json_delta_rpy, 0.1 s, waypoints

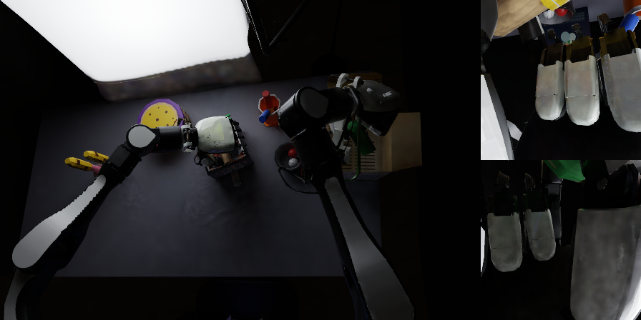R 519 -369 216, 19 18 -96, -44 89 8, 27, tips 40 97 68, 43 44 73, 22 73 5, 37 71 -9, 48 71 -25. L 490 -54 103, -70 -27 -67, 38 -92 -3, 17, tips 44 -92 69, 44 -48 71, 22 -72 11, 34 -72 -3, 47 -70 -18. Camera 312 -245 867, 22 19 -96, 0 -98 -20

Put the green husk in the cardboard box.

{"right": {"position": {"x": -1.8, "y": -7.3, "z": -6.9}, "rotation": {"roll": -0.9, "pitch": 0.6, "yaw": 0.1}, "grip": 0.00, "thumb": {"thumb_x": 0.0, "thumb_y": 0.2, "thumb_z": 0.0}, "ring": {"ring_x": -0.1, "ring_y": 0.0, "ring_z": -0.1}}, "left": {"position": {"x": 0.9, "y": -0.5, "z": 0.5}, "rotation": {"roll": -0.1, "pitch": 0.0, "yaw": 0.0}, "grip": 0.00, "thumb": {"thumb_x": -0.1, "thumb_y": -1.0, "thumb_z": 0.4}, "index": {"index_x": 0.0, "index_y": 0.5, "index_z": 0.2}, "little": {"little_x": -0.1, "little_y": 0.0, "little_z": -0.1}}}
